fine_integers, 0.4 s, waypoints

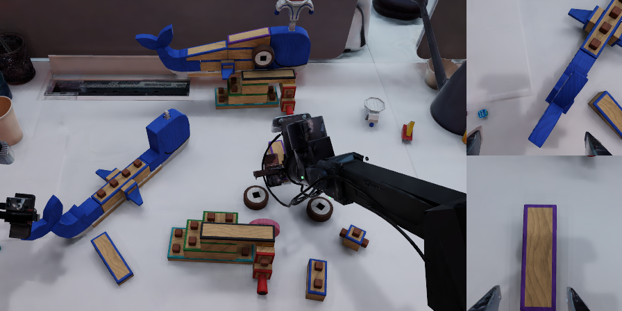R 531 -111 53, 67 16 -72, 23 -97 0, 46. L 338 347 167, 57 -4 -82, -7 -100 0, 72. Camera 6 2 707, 64 0 -77, 1 -100 1
53133,-11091,5312,-28218,-3243,-11281,4600,33803,34734,16734,29737,-1080,9419,7245

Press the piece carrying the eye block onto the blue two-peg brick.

54819,-10855,4748,-28142,-2826,-11688,4530,33806,34726,16751,29743,-1103,9401,7178
